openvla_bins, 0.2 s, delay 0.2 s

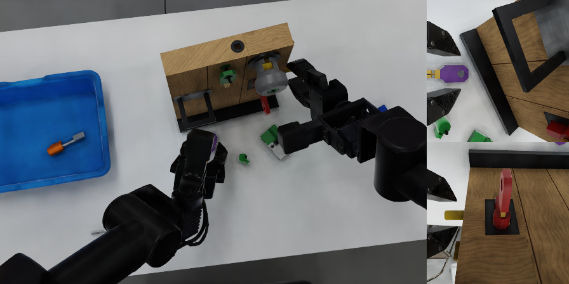R 167 -142 1100, -37 -54 76, -16 -77 -62, 35. L -15 10 1159, 14 -45 88, 98 21 -5, 47. Camera 1178, 0 -22 -98

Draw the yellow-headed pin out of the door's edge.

128 127 128 128 128 128 84 129 125 135 128 128 128 119
